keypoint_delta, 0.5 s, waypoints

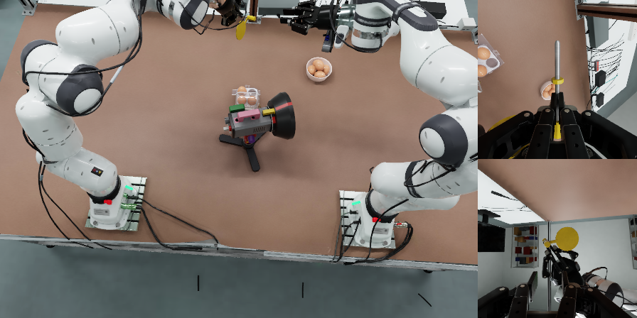R 164 801 826, -92 25 30, -32 -3 -95, 38. L 11 865 896, 42 82 39, 31 -54 79, 5. Camera 1276, 1 93 36, 100 -1 0

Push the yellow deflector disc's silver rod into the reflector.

R475489502516499521512521534 L525468490509494499516489507
